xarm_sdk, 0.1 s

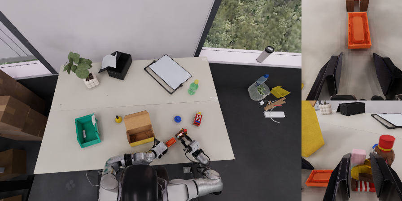R 268 -228 74, 83 55 -9, 56 -83 0, 24. L 219 -123 10, 44 -65 -62, -83 -55 -2, 42. Camera 69 -32 1002, 43 -1 -90, -2 -100 0
right.set_servo_cartesian([268.0, -227.9, 74.1, 178.1, -84.9, 35.6])
right.set_gripper_position(248)
left.set_servo_cartesian([219.3, -122.7, 9.6, -178.5, -51.6, -57.6])
left.set_gripper_position(431)

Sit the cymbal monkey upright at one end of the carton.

right.set_servo_cartesian([260.3, -227.1, 86.8, 185.2, -78.5, 29.6])
right.set_gripper_position(245)
left.set_servo_cartesian([209.7, -116.4, 51.3, -180.6, -57.8, -57.6])
left.set_gripper_position(303)
